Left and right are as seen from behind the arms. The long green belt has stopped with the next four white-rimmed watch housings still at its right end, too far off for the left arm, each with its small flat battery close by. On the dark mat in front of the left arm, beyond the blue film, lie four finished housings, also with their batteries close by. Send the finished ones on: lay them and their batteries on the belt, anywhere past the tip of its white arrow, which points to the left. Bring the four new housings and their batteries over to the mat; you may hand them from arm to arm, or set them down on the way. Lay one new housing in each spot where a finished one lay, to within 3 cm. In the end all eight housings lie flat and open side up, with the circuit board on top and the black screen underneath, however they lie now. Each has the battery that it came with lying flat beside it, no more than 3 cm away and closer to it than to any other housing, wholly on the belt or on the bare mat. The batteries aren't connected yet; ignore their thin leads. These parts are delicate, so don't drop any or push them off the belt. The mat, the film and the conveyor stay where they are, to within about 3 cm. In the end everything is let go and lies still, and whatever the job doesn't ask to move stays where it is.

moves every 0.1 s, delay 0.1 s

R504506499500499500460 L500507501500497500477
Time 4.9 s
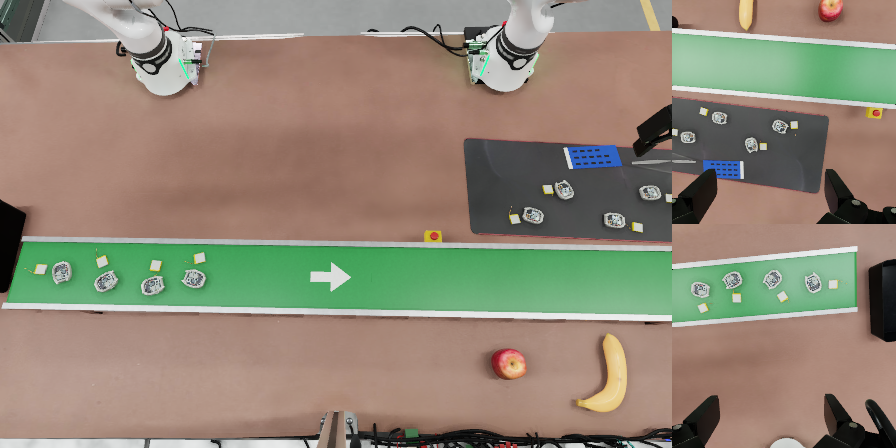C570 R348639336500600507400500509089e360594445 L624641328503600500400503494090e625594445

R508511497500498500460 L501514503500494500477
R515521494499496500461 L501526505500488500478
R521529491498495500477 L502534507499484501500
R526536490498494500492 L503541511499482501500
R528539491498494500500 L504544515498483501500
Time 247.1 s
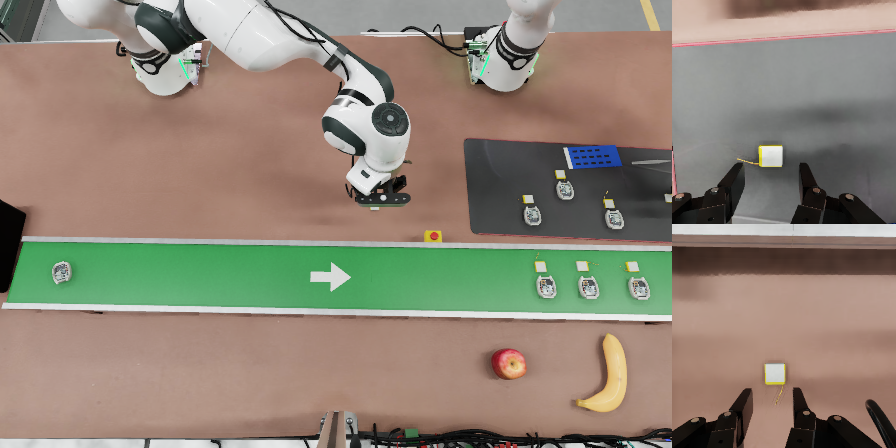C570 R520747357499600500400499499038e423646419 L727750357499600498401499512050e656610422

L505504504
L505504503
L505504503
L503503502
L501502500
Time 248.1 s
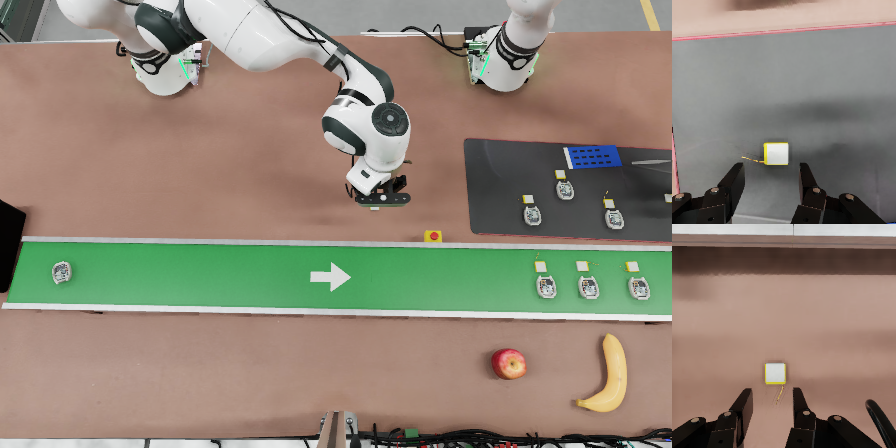C570 R520747357499600500400499499038e423646419 L728751358499600500401499512050e657611421

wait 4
L499506501
L499513500
L499519500500501500500
L499522500
L501522498
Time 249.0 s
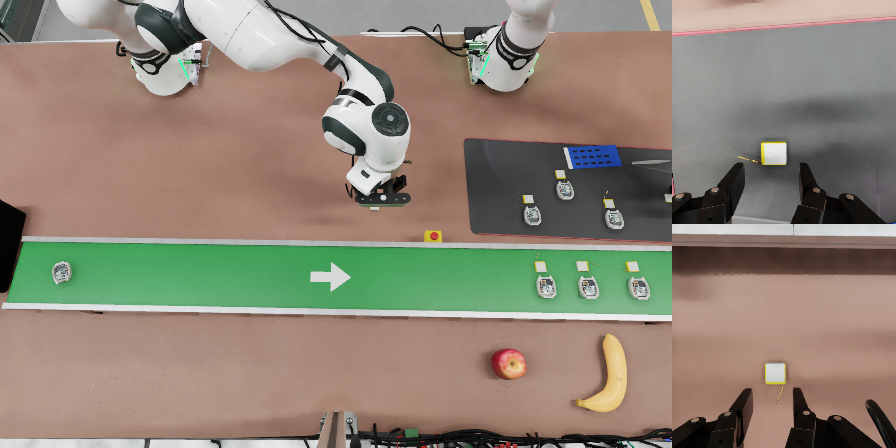C570 R520747357499600500400499499038e423646419 L728753359498600501401498512050e658612420

L501519496
L501516494
L501514493
L501512493
L501511492
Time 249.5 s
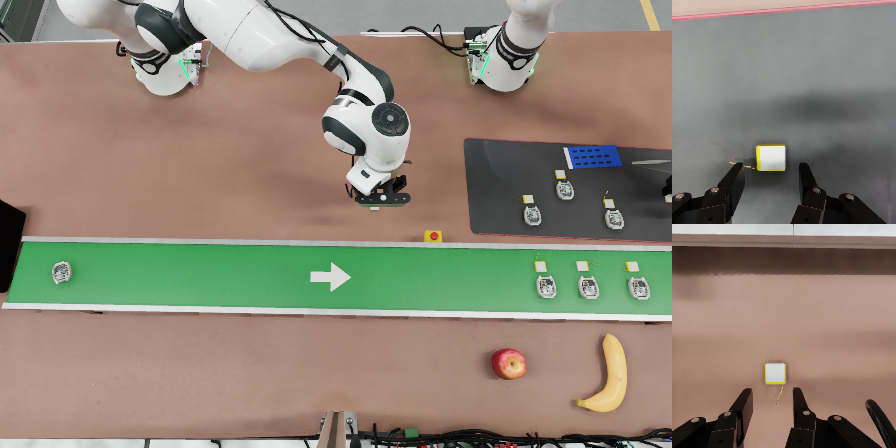C570 R520747357499600500400499499038e423646419 L728759360499600502401498512050e659614418

L501511492
L501509492
L501507492
L501506493
L502504493
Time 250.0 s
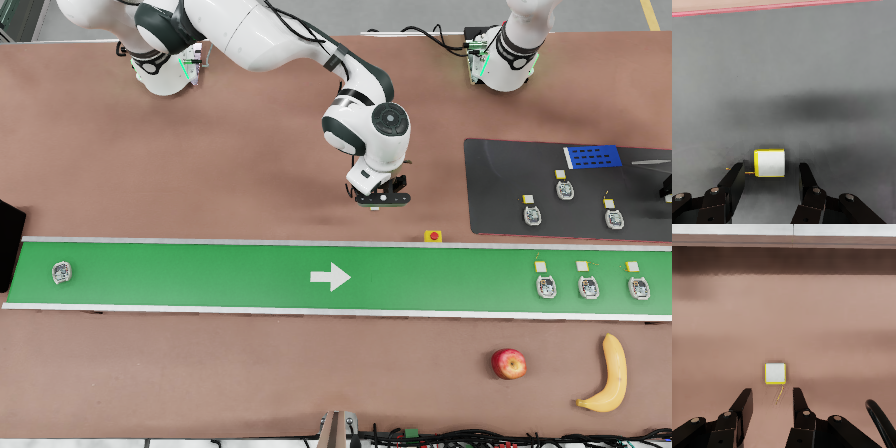C570 R520747357499600500400499499038e423646419 L728761360499600502401498513050e660616417

L501504494
L502503497
L502501499
hold
hold
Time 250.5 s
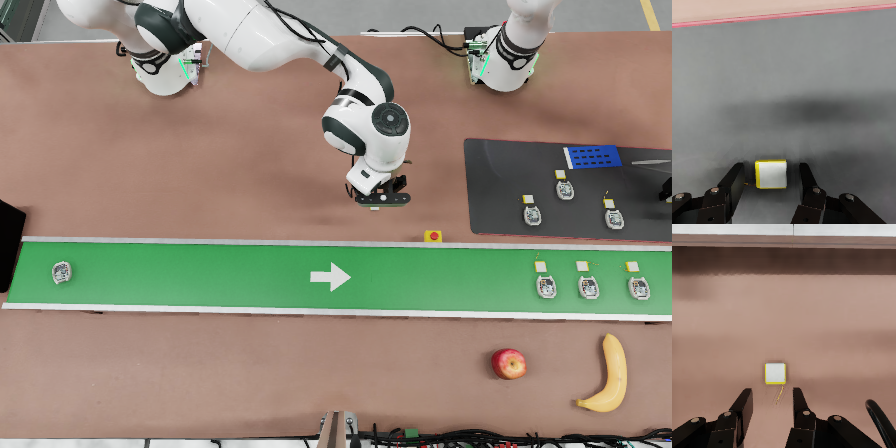C570 R520747357499600500400499499038e423646419 L728762358499600500401499513050e660617416

hold
hold
hold
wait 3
L499499501500500500460
L499499501500500500460
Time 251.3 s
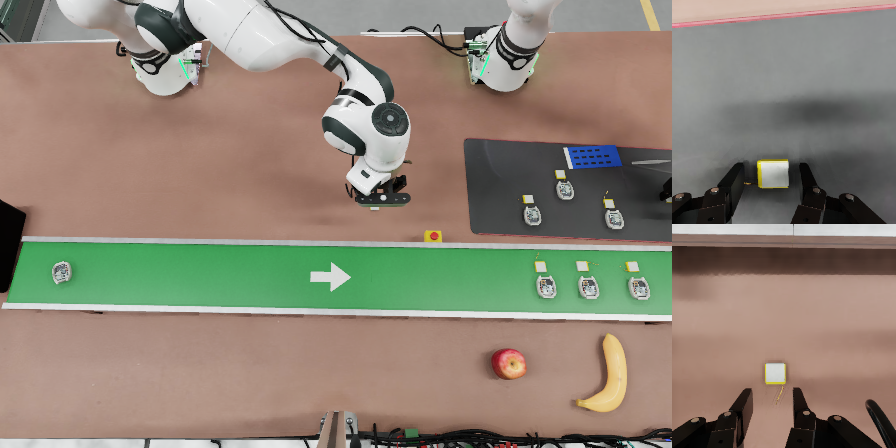C570 R520747357499600500400499499038e423646419 L728762358499600500401499513049e661617416

L499499501500500500460
L499499501500500500470
L499499501500500500474
L499499501500500500474
L499499501500500500474
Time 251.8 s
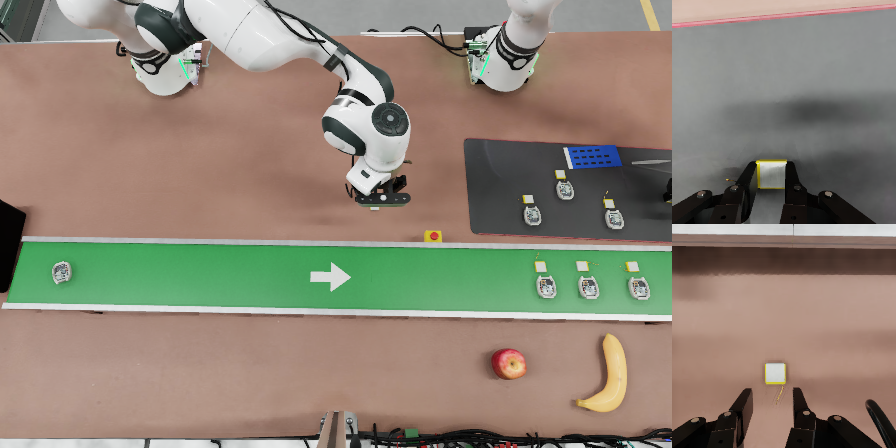C570 R520747357499600500400499499038e423646419 L728762358499600500401499513026e661616417

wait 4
L499492501
L499485501
L498474498
L495463496501499500490
L489456485501497501490
L483453474502496500490
L479455462502495500490
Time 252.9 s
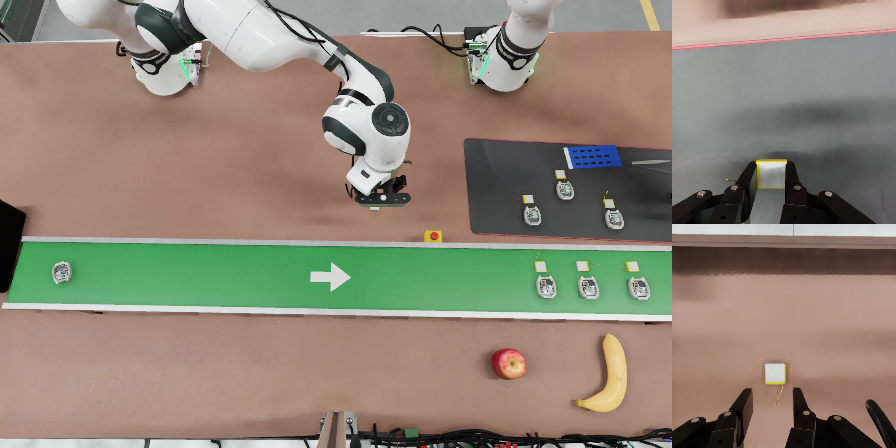C570 R520747357499600500400499499038e423646419 L727753354498600498401498512026e658613419

L477458454503496499490
L481466456504496498490
L485472460504496498490
L490478466504496498490
L491482467504496497490
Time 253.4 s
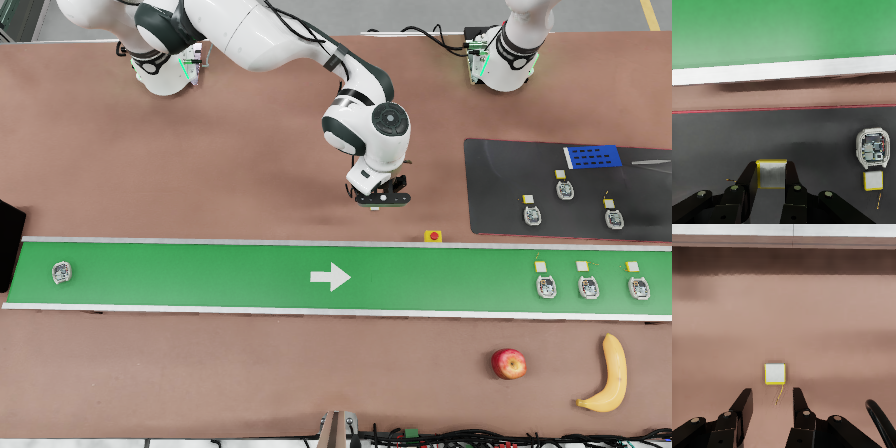C570 R520747357499600500400499499038e423646419 L716739337496600496400497508026e652610419

L492485466505496497490
L492488465505496497490
L491493461505496497490
L491497458505496497490
L492501458505497497490
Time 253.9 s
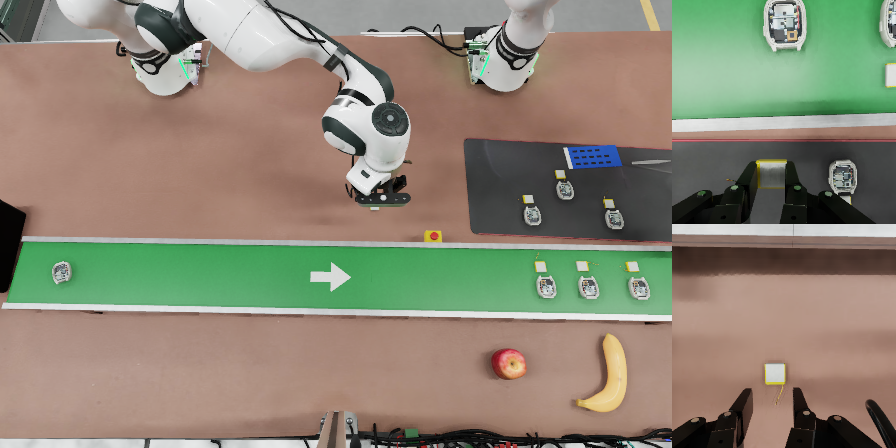C570 R520747357499600500400499499038e423646419 L709731324496600496400496505026e649611416

L493508458504496497490
L496513461504496496490
L499516468504496496490
L503521478505497496490
L506523487504497497490
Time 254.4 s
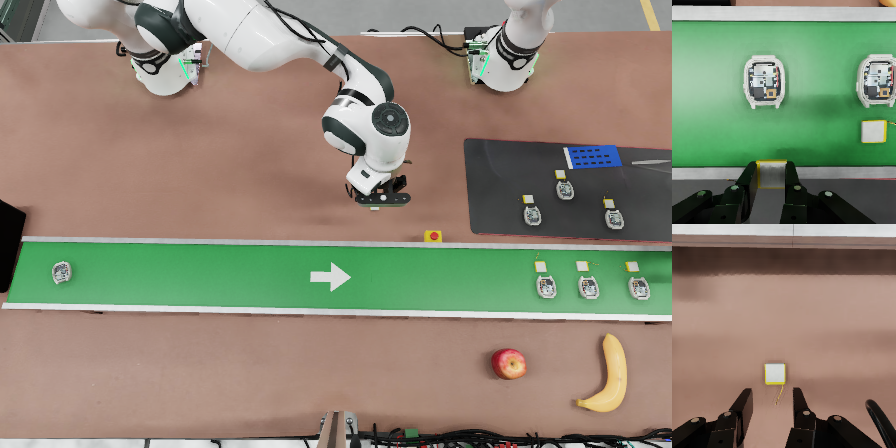C570 R520747357499600500400499499038e423646419 L703733311496600496400496502026e648617409

L508523493504497497490
L509519495504497497490
L509515493503498497490
L509513490502498496490
L509512489502498496490
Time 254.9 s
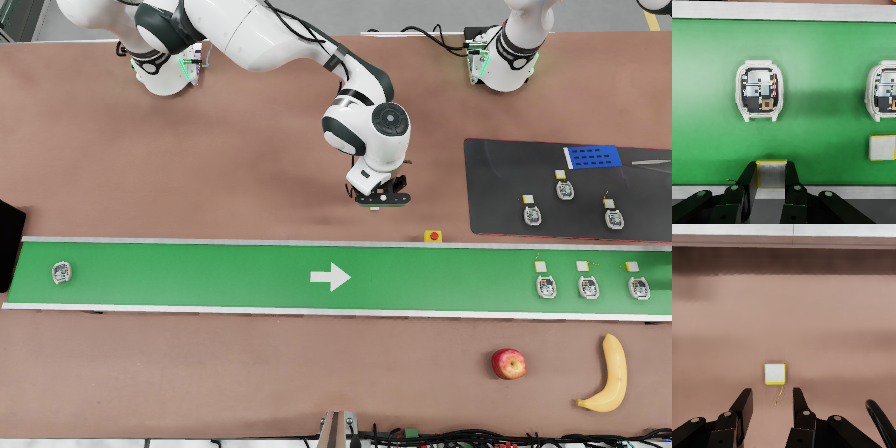C570 R520747357499600500400499499038e423646419 L702738309496600498400496501026e649621405

L509512489502498496490
L509511488502498497490
L508511488502498497490
L508510490502498497490
L507508492502498497490
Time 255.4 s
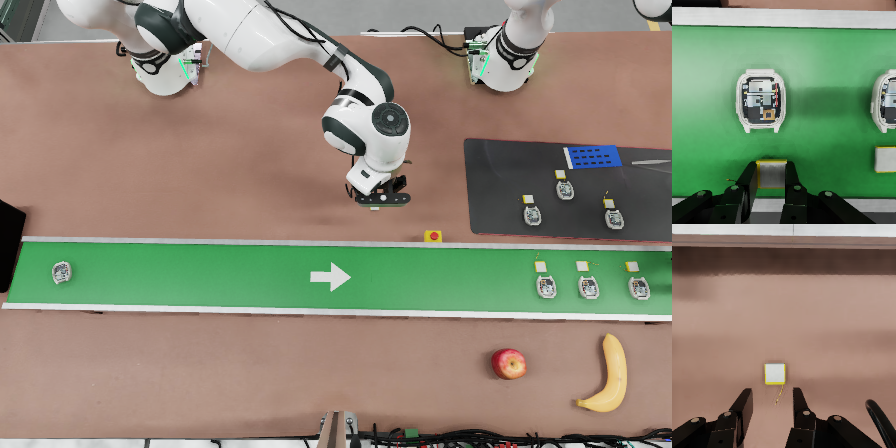C570 R520747357499600500400499499038e423646419 L703740307496600498400496501026e650623404

L507507494502498497490
L507505495502498497490
L507505495502498497490
L507505496502498497490
L506505497502499497490
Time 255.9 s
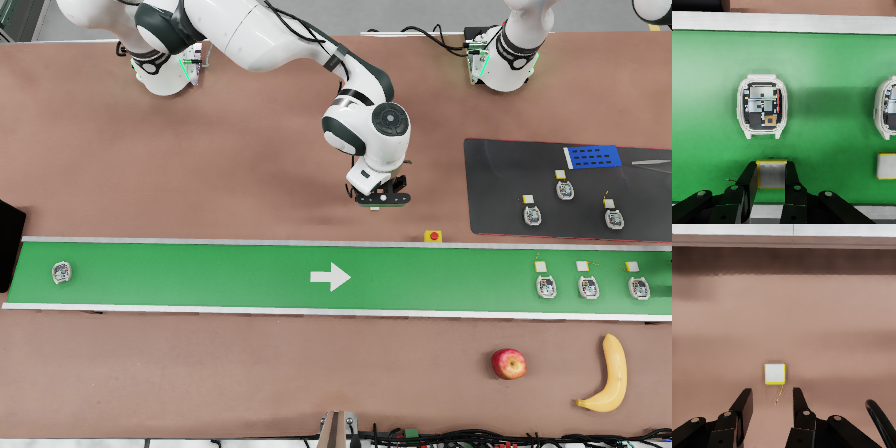C570 R520747357499600500400499499038e423646419 L703741306497600498400497500026e650624403

L505505498
L503503499
hold
L500498501
L499497502
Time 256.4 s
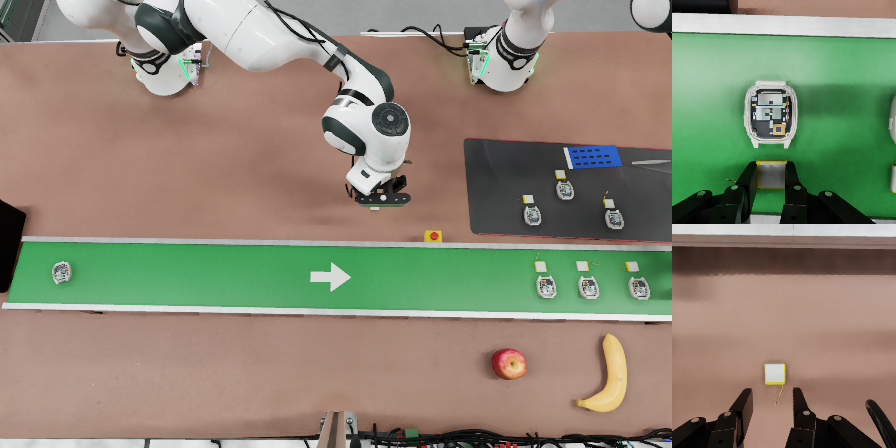C570 R520747357499600500400499499038e423646419 L705743305499600500400499499026e651626401

L499498502
L499499502
L499499502
L499499502
L499499502
L499499502
L499499502
L499499502500500500514
L499499502500500500514
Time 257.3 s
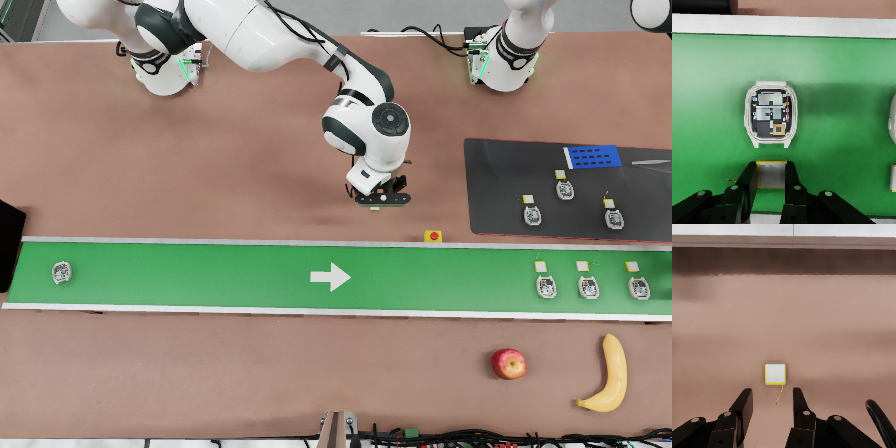C570 R520747357499600500400499499038e423646419 L705743304499600500400499499026e651626401

L499499502500500500514
L499499502500500500507
L499499502
L499499502
L499499502
L499499502
L499499502
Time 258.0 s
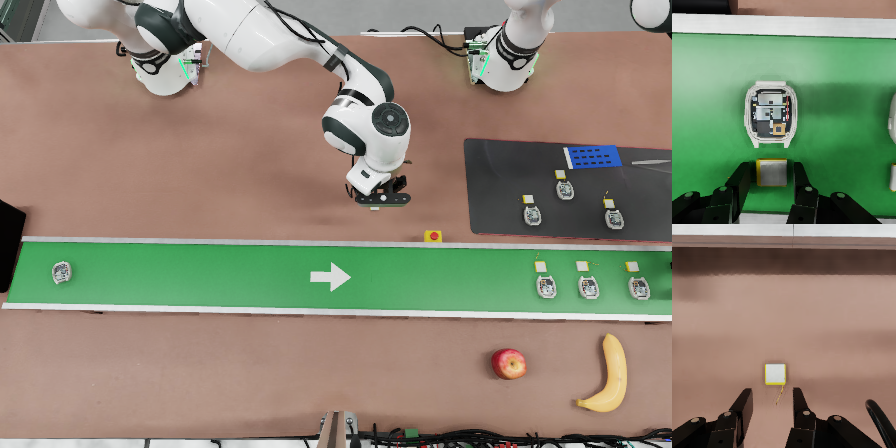C570 R520747357499600500400499499038e423646419 L705742305499600500400499499040e651626401

hold
hold
R500493500 L500493500
R500486500 L500486499
R495476499 L495476501
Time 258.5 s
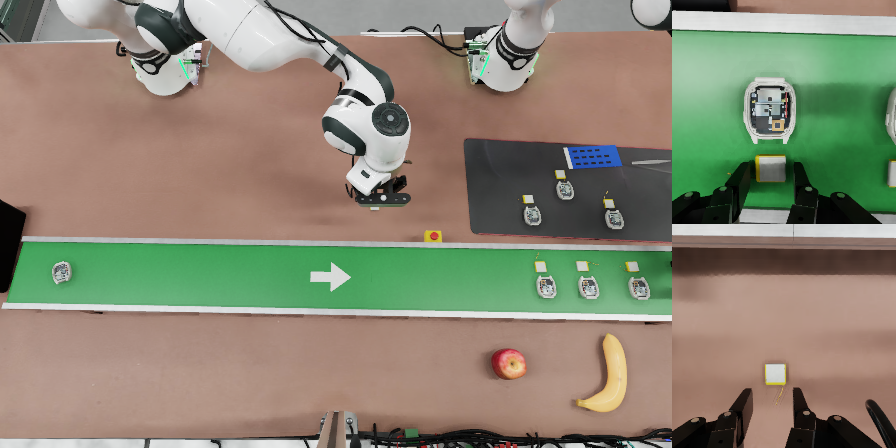C570 R520746356499600500400499499038e423646419 L704742305499600500400499499040e650625402

R489467498 L490469503
R475468496500498500528 L476473507501500500509
R460471493501497500528 L465479511501500500509
R454480494501497500527 L463488512501500500508
R447486495501496500514 L459495514
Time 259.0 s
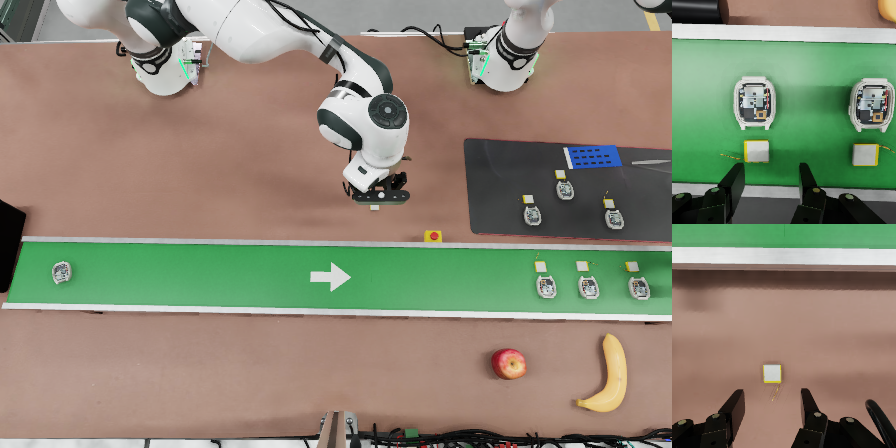C570 R517738353499600499400499499058e420641419 L698732306499600500400499500049e647619406

R447491497501496499500 L460499514
R449493499501496499500 L462501512
R447494500501496498500 L461501512
R446494499501496498500 L459500511
R448494500501496498500 L461500510
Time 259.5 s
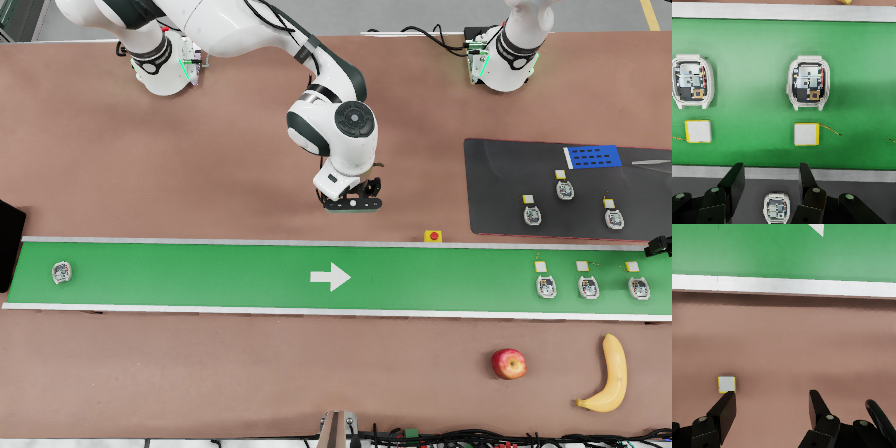C570 R500735348497600499400497497066e411629418 L682732311498600502400498500050e640612411

R447494500501496498500 L460499510
R447494500501496497500 L460499510
R450495501501496497500 L462499509
R449495501501497497500 L461499509
R448495501502497496500 L460498509
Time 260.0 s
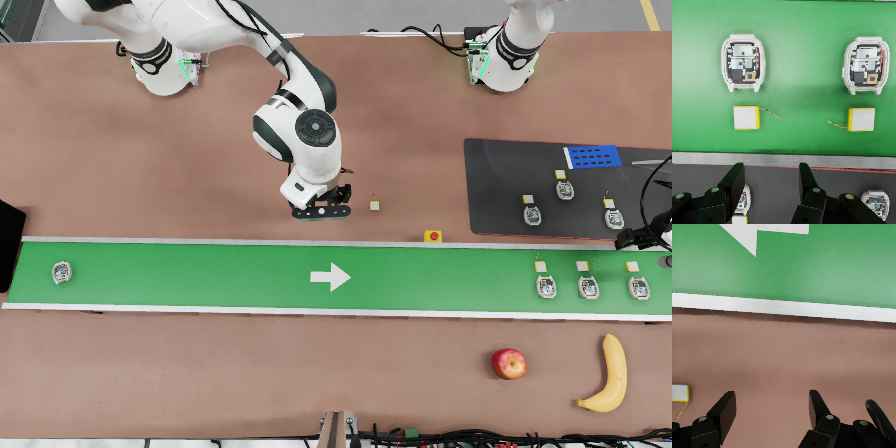C570 R483734344496600499400496494066e403621419 L666733316498600502400498500050e635607416

R451495501502497496500 L462498508
R450495501501497496500 L461498508
R449495500501497496500 L461498508
R452495501501497496500 L463498507
R450495501501497496500 L462498507
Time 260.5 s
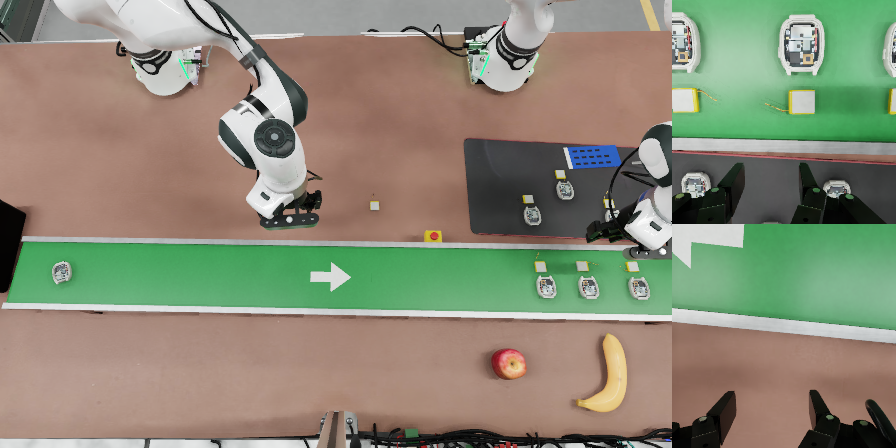C570 R466734339496600500401496491066e395615419 L651733321498600503400498500050e631604421

R449495500500497496500 L461497507497499500500
R451496500500498497500 L462497506497499500500
R451496500500498497500 L461497506
R451496500500498496500 L461497507
R453495500500497496500 L463497506
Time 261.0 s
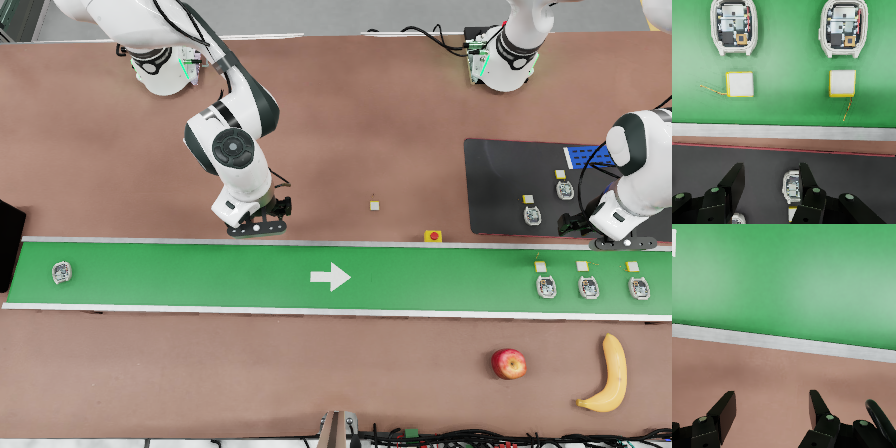C570 R449734335496600500401496488066e388611421 L635734326498600502400498500050e627601425

R451495500500497496500 L461497506
R450495500500498496500 L460497505
R453496500500498496500 L462497504
R452496500500498496500 L461497504
R452496500499497496500 L460496505
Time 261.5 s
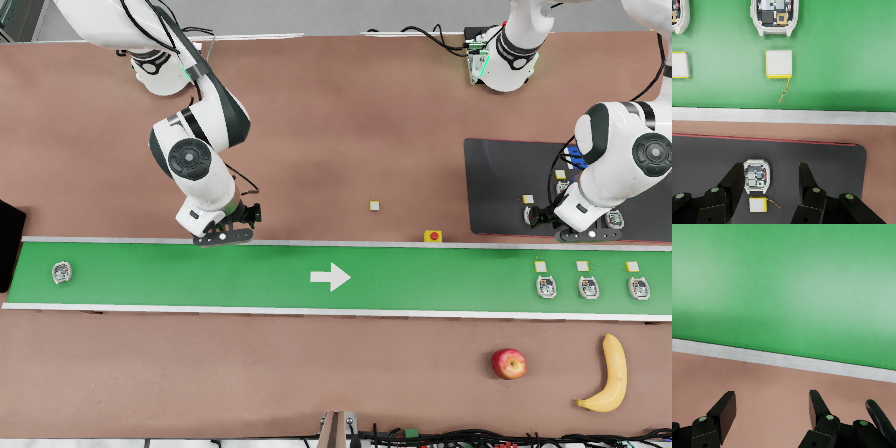C570 R431733331496600501401496485066e382608422 L619734330498600502400498500050e624599429

R455496500499497496500 L462496504
R454496500499498496500 L461496504
R453496500499498496500 L460496504
R455496500499498496500 L461497504
R454496500499498496500 L460497504
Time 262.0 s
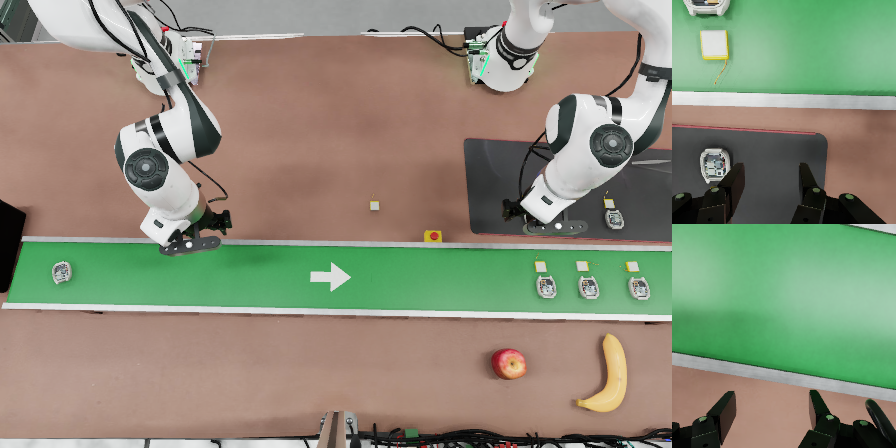C570 R414733327496600501402496483066e377606422 L604734335499600502400499500050e621598431

R453496499499498496500 L459497504
R456496500499498496500 L461497503
R455496499499498496500 L459496503
R455496499499497496500 L458496503
R457496500499497496500 L460496502
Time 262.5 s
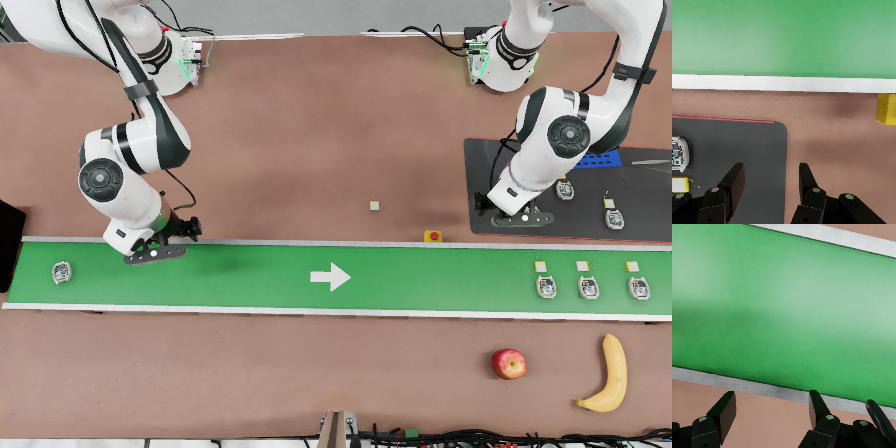C570 R397733323496600501402496480066e373606422 L589735340499600502400499500050e617598432

R456496499499498497500 L459497503
R455496499499498497500 L458498502
R458495499499498497500 L459499502
R457495498499498496500 L457501501
R457495496499498496500 L455503501
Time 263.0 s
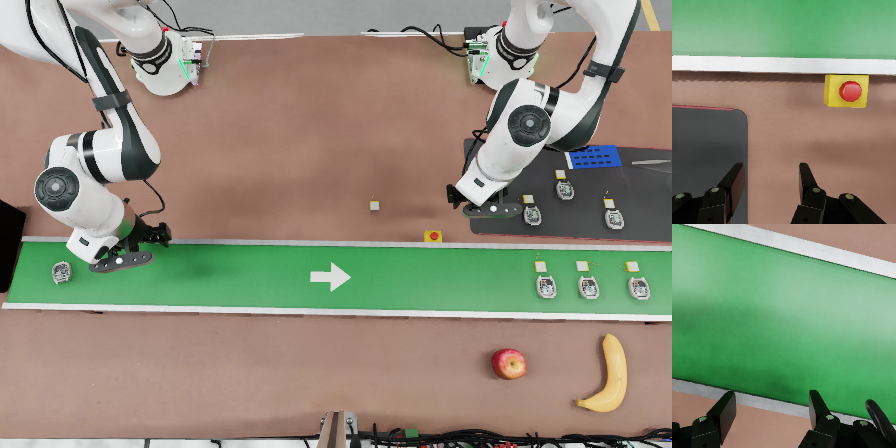C570 R380733319496600501403496478066e368605421 L574734345499600502400499500050e614598433

R459495496499498496500 L456505499
R458495494499497496500 L455509498
R458497494499497496500 L453513496
R460498493500498497500 L454516494
R458500493500498497500 L452519493
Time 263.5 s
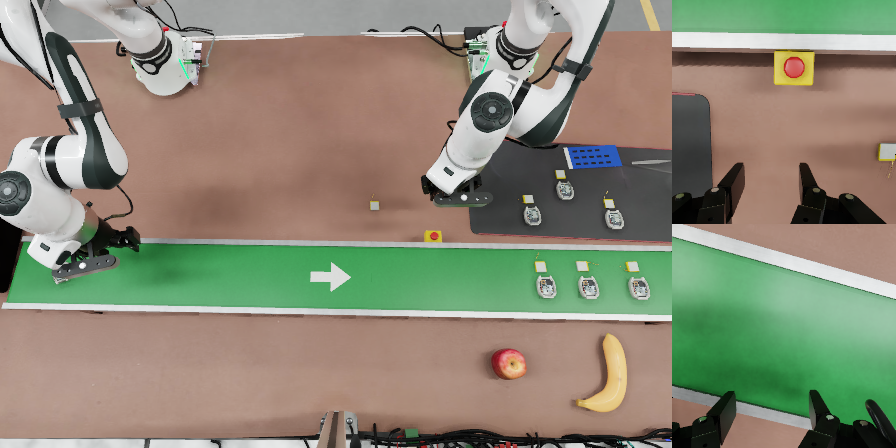C570 R363731316496600500403496475066e364606420 L560735351500600500400500500050e611598434

R458501491500498497500 L450520493
R460502491500497496500 L451520492
R458502491501498496500 L449522492
R457501491501498496500 L448523493
R459501491501498497500 L450522492
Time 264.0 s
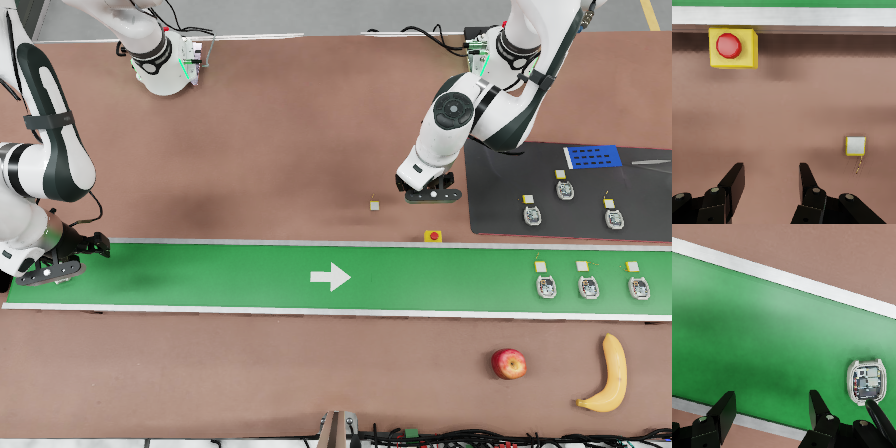C570 R346730312496600500404496473066e359607418 L546740355500600500400500500050e606601430

R461501490500497497500 L451523493
R466502491500497496500 L454521492
R471502492500498496500 L457520491
R476502494500498496500 L462517490
R484501496500499496500 L470514488
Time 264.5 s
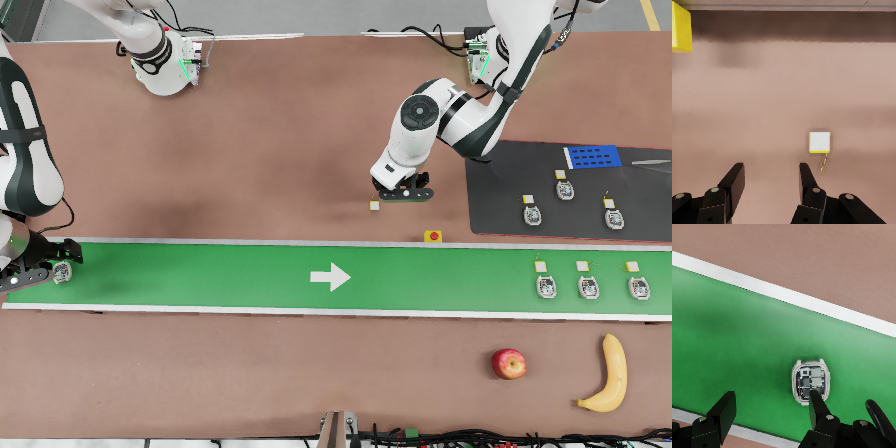C570 R332730309496600500405496470066e355610414 L533746358500600500400500500050e600606425

R488501498500499496500 L473512488
R490501498500499497500 L475511488
R490501499500499497500 L476511488
R490501499500499497500 L476511489
R490501500500499496500 L477511489
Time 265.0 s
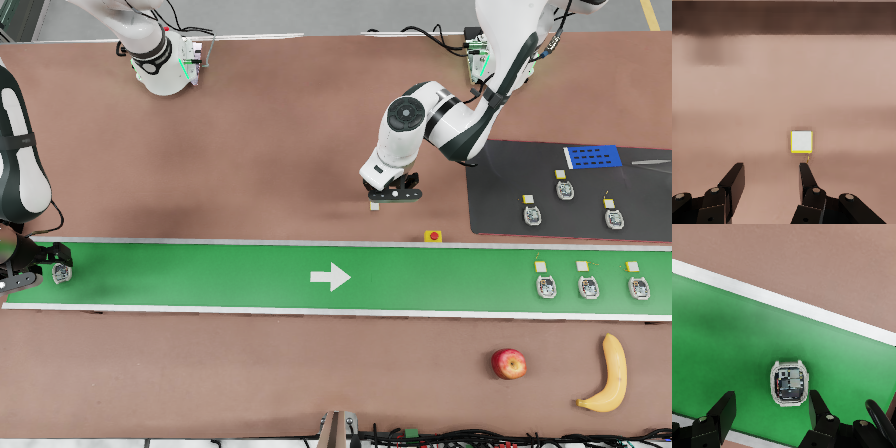C570 R327730307496600500405496470066e354612413 L528748359500600500400500500050e597608423

R489501500500499496500 L477511489
R489501500500499496500 L477511489
R492501500500499497500 L479510488
R496501501499499497500 L482509488
R499501501499499497500 L484508487
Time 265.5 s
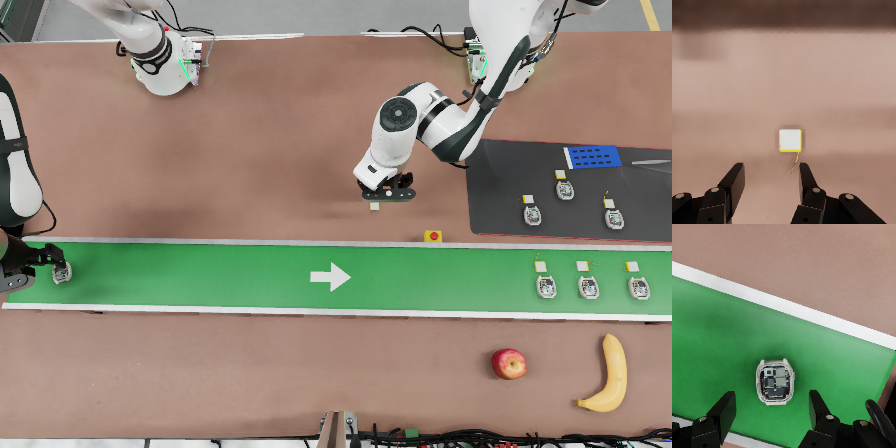C570 R323730306496600501405496469066e352613412 L525750360500600500400500500049e595609423

R500501502499499496500 L486507487
R500501502499500496500 L486507487
R500501502499500496500 L486507487
R499501502 L488506488
R499501502 L490505491
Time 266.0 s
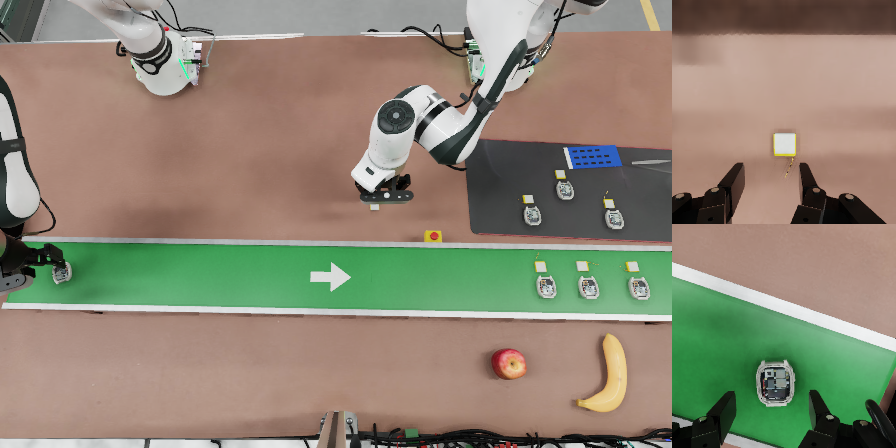C570 R323730306498600500405498469066e352613411 L523751358500600500400500500049e594610421

R500501502 L494502494
R501501502 L497500498
R502501502 L500497500
R502500502 L502496502
R501500502 L502497502
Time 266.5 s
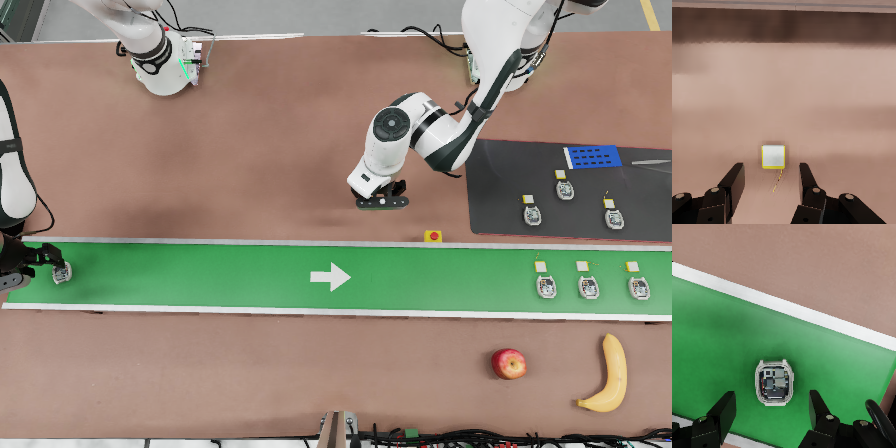C570 R322731306500600500405500469066e352613412 L521752356499600500400499499049e593613419

L503497502
L503497502
L503497502
L503497502
L503497502
L503497502
L503497502
L503498502
L504499503
L503500503
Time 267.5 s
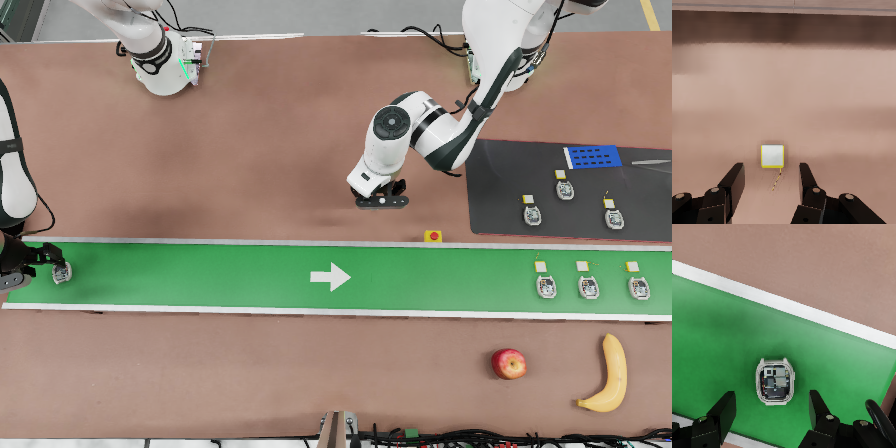C570 R323731307500600500405500469066e352613412 L521752356498600500400498499049e593612419

L503500502
hold
hold
hold
hold
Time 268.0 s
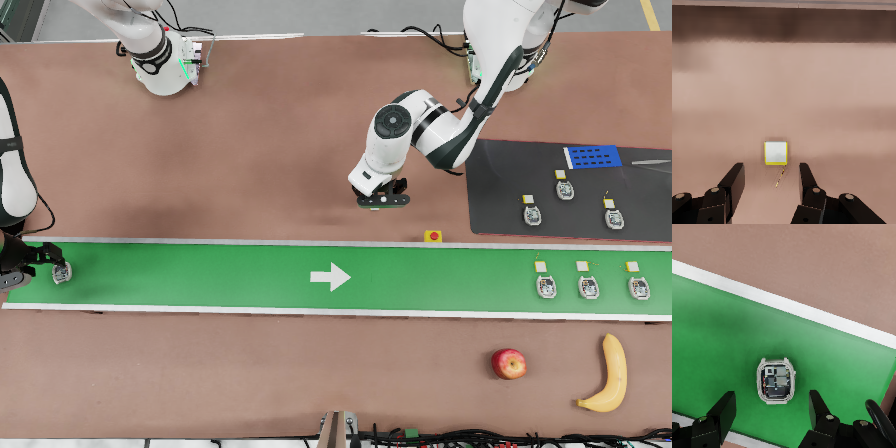C570 R323731307500600500405499469066e352613412 L521752357499600500400499499049e593612420

hold
R500507500500499501500 L499508500
R500514500 L499515501
R500520500501498501500 L499520501
R499522499 L498524499
R498522497501498500500 L496525497500501500500
R497520496 L495524495
R497518495 L494523494
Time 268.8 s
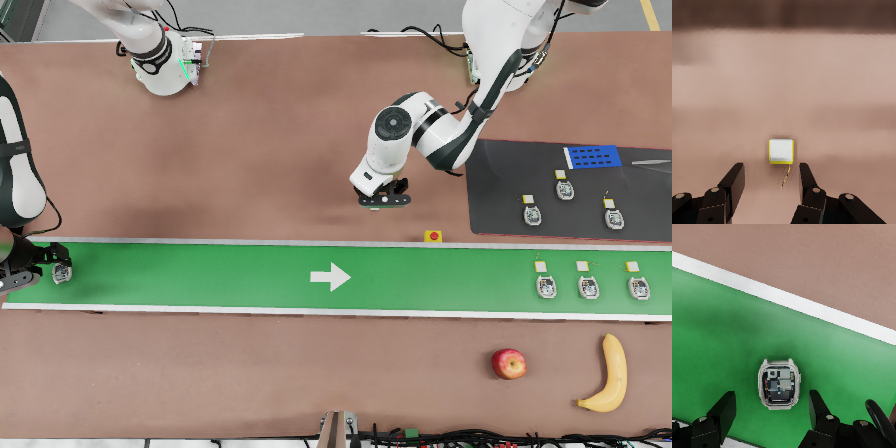C570 R323735308499600500405499468066e352614411 L523755359500600501400500500049e593613419

R497516495 L493521492
R498514495 L493519492
R498514496 L493519491
R498514496 L493519490
R498512496 L493516490
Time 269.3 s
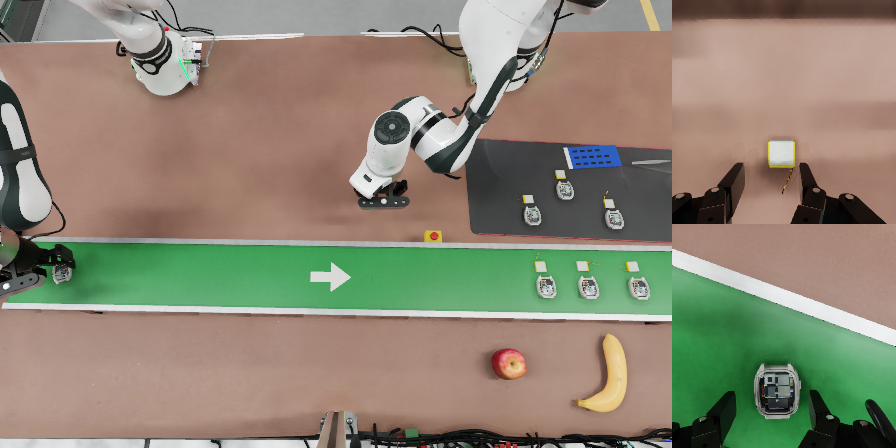C570 R323739308499600500406499467066e352615409 L523759359500600501400500500049e592614418

R499509496 L493514490
R499507495 L493512489
R499506495 L493511489
R499506495 L493511489
R499506495 L493510491
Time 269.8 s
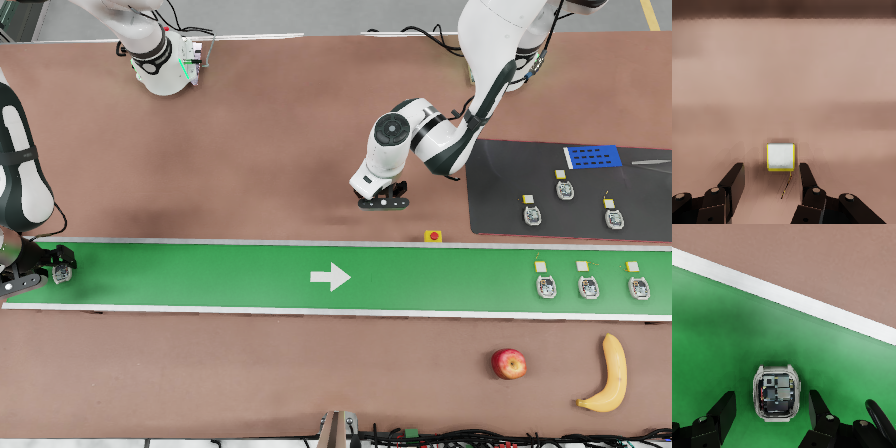C570 R323740308499600500406499467066e351616409 L523760359500600501400500500049e591615417

R499506495 L494508494
R499504495 L495505497
R499502495 L497501499
R499500496 L499498500
R499499498 L501497501
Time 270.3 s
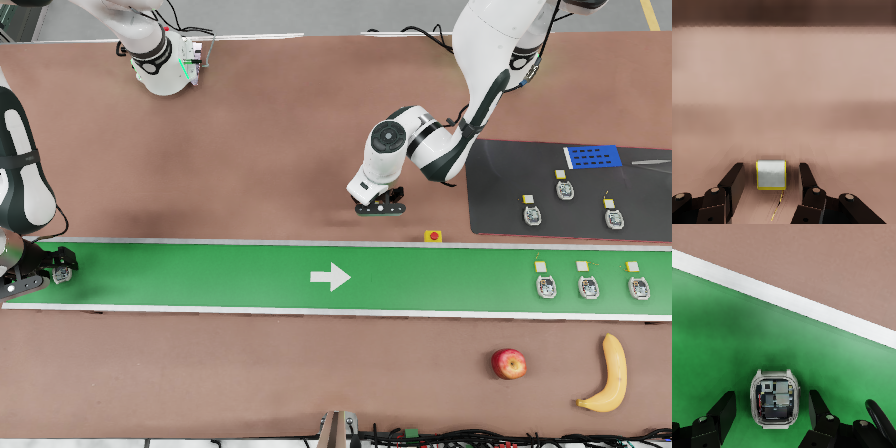C570 R323742307499600500406499467066e351617408 L521763357499600500400499500049e589618415

L502497501
L503497501
L503497502
R501499502 L503497502
R501499502 L502497502
R501499502 L502497502
R501499502 L502497502
R500499502 L502497502
R500499502 L502497502
L503498503
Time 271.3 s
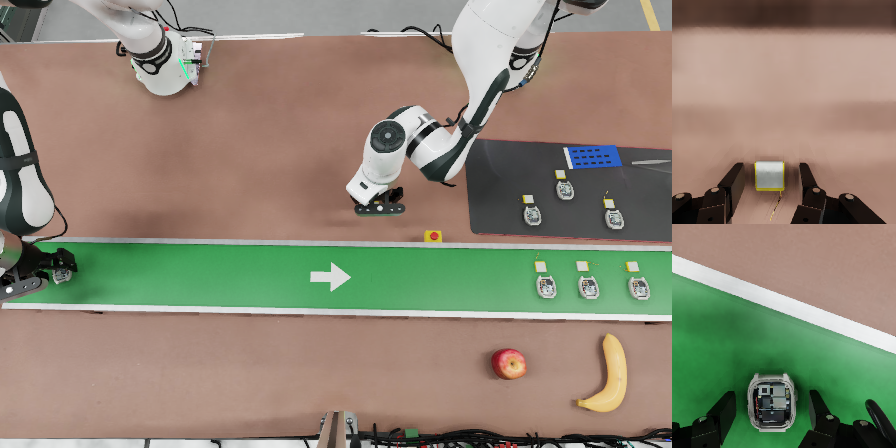C570 R323742307499600500406499467066e351617408 L521763356499600500400499500049e589618415

L503499503
L503500503
L502500503
L502500502
hold
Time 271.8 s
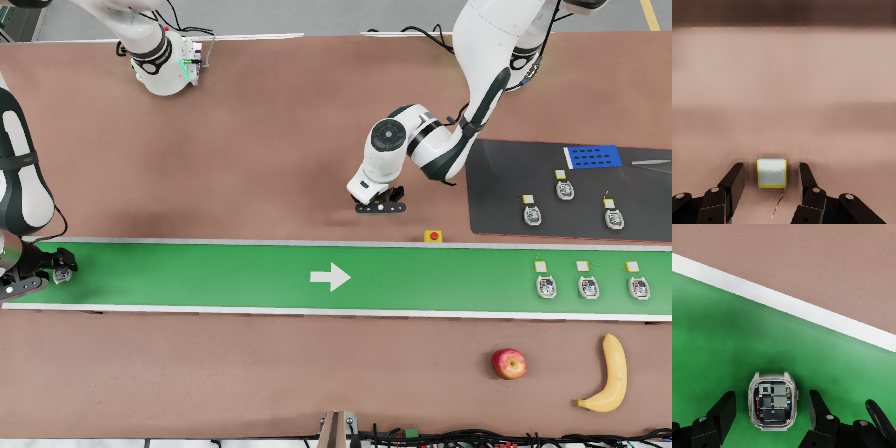C570 R323742307500600500406500467066e351617408 L521763357499600500400499500049e589618415

hold
hold
hold
R500500501500500501460 L499500499500500500460
R500500501500500501460 L499500499500500500460
